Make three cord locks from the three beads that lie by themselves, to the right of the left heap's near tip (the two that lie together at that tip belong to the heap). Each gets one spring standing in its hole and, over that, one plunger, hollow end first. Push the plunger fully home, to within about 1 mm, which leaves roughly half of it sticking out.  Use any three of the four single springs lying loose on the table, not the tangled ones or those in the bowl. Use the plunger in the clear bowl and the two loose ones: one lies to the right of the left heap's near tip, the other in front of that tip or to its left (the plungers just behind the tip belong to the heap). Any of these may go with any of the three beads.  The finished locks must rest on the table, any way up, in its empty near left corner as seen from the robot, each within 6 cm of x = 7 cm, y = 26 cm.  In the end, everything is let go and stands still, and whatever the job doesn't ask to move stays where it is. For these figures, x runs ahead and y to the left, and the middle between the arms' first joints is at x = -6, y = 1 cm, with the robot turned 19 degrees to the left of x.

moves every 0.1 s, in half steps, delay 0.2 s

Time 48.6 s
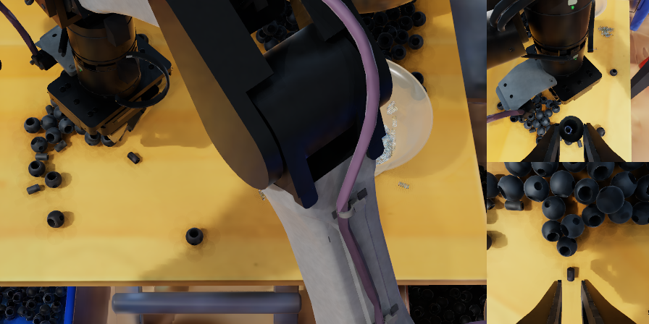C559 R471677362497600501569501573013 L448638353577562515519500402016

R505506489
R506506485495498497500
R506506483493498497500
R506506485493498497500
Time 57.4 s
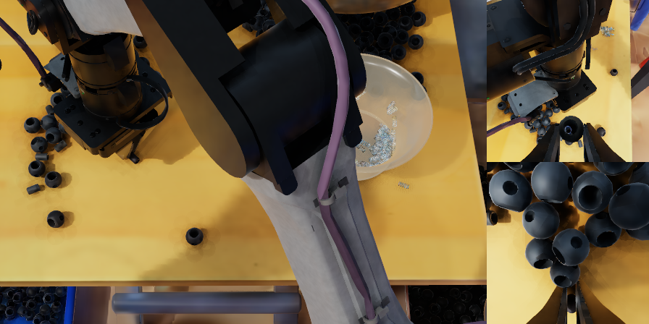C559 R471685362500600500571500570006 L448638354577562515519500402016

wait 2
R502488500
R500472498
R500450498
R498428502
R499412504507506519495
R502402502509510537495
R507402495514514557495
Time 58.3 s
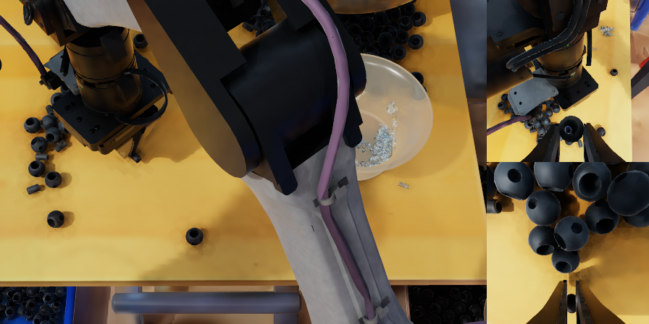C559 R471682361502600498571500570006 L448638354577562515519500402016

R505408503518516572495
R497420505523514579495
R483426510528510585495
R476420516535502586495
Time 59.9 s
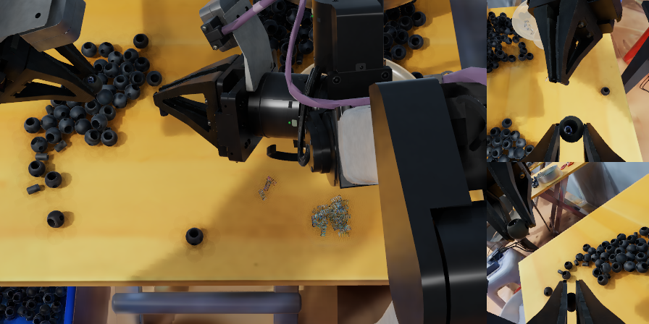C559 R483653357407526527536542583006 L469645353578563497495502400016

R504424471564466513495 L499512504495496497490
R500442474545478506495 L500512502495496497490
R502460484531488504495 L500512500493496497490
R503468492523494503495 L498512500494498499490
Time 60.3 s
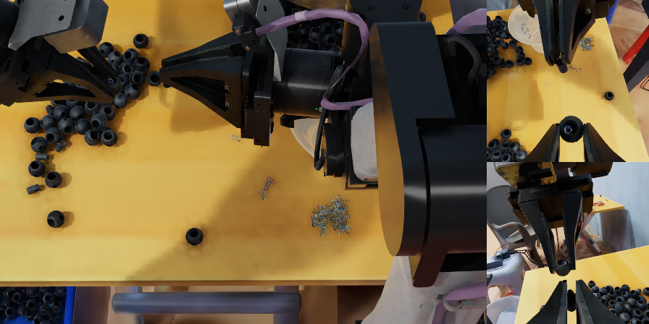C559 R485642356401502512512513598006 L473647354578562495491502400016

R501474496516496502495 L498508500
R501478496512498500495 L498504500
R502484498510498501495
R502484500508500501495
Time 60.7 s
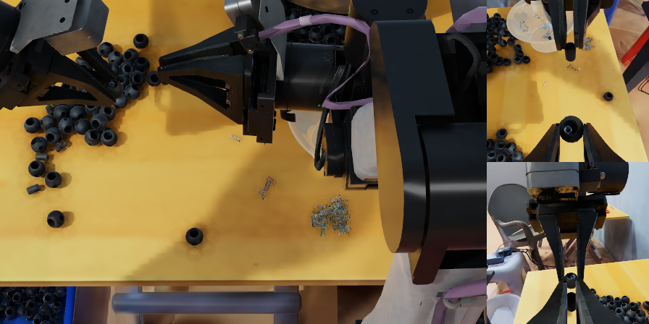C559 R485639355400500508508505600006 L472648354578562494492499400016

R500488502506500501495
R500492502
R500496502
hold
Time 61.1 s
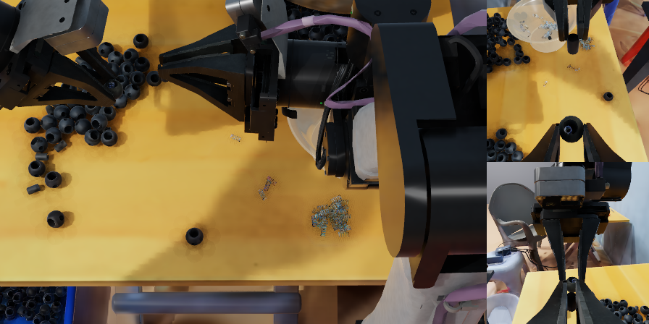C559 R485637354400499507507502600006 L472648354578562494493499400016

hold
hold
hold
L500500500504500499490
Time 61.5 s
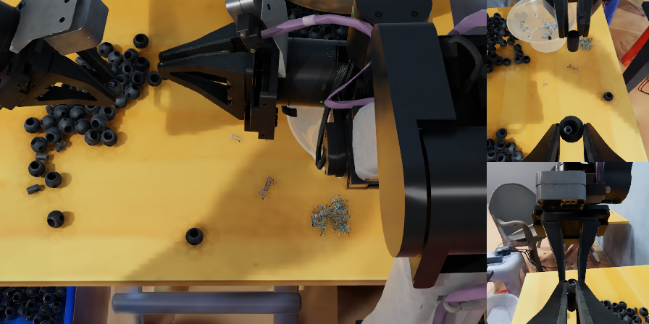C559 R485637354400499507507501600006 L472648354578562494493499400016

L500500500506500501490
L500500500512500502490
L500498502519500505490
L501494504527500506490
L499494506532500510490
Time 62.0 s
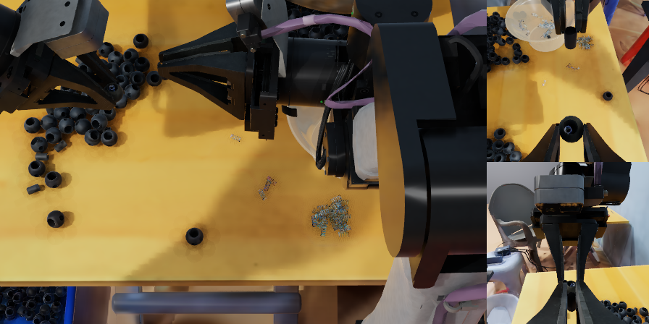C559 R485637354400499507507501600006 L472649354578562494493500400016

L497498508532498510490
L497502508530498512490
L499502510526500510490
L500502512522500511490
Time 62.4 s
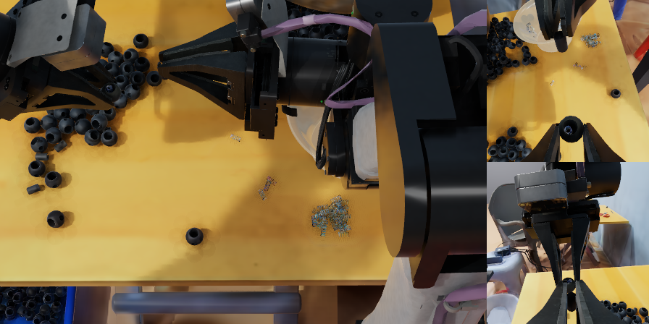C559 R485637355400499507507501600006 L472648353578563502493512401016

L500502512515500508490
L499502508511500508490
L499502506509500507490
L499500504507500507490
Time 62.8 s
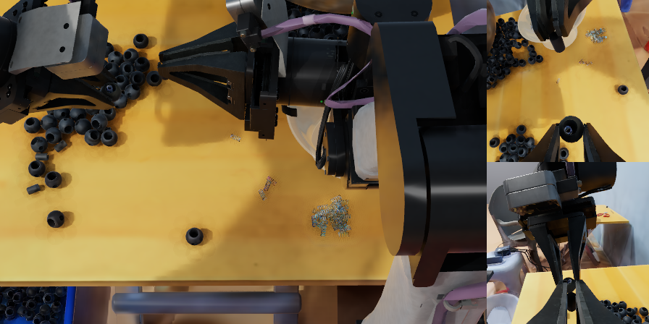C559 R485637355400499507507501600006 L472648354577564507493518402016

L499500504505500505490
hold
L494500517
L490500530
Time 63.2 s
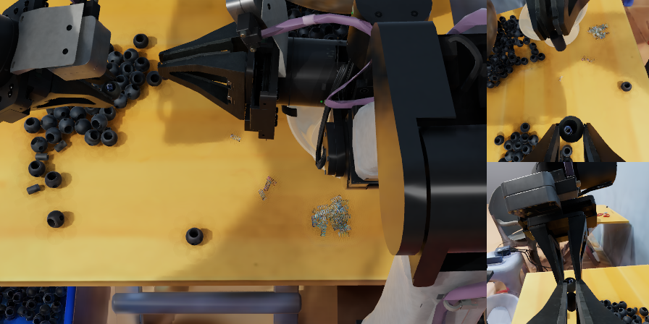C559 R485637355400499507507501600006 L472648354575566508492521402016

L487498538
L488500532
L493500511
L499500492
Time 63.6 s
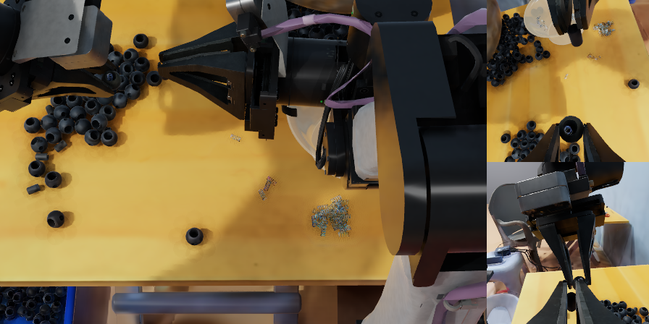C559 R485637355400499507507501600006 L472648358574566509492522403016

L502500486
L503500481
L503498481
L505498479
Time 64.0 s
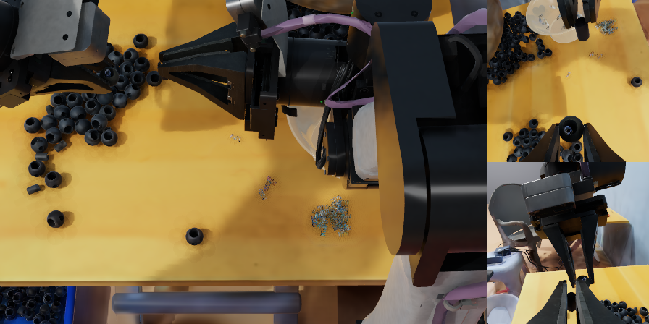C559 R485637355400499507507501600006 L471649358574566509493522403016

L506500483
L505500489
L503500495
hold
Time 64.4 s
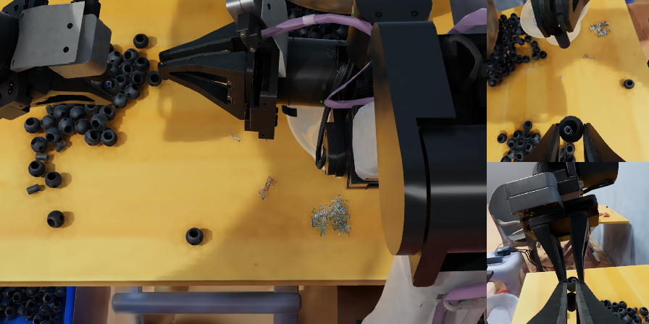C559 R485637355400499507507501600006 L472648355574566509492522403016

hold
hold
hold
L494500515
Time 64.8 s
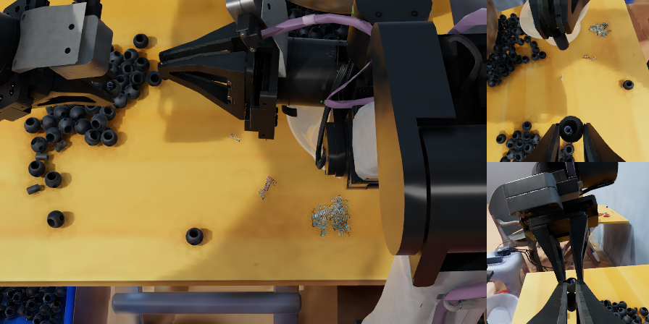C559 R485637355400499507507501600006 L472648355574566509492521403016

L488500530
L484500541
L487498536
L493498511
L501498492
L504498485
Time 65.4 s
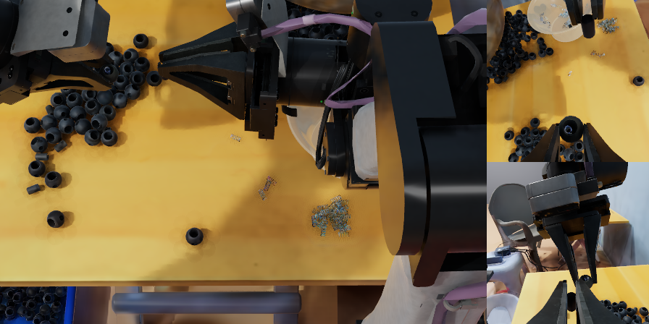C559 R485637355400499507507501600006 L471649359574567509493521403016

L505498481
L505498481
L507498481
L507498481
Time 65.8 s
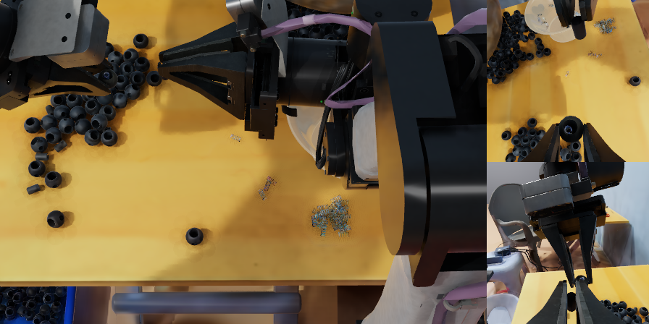C559 R485637355400499507507501600006 L471649357574567509492521403016

L505498489
L501498496
hold
hold
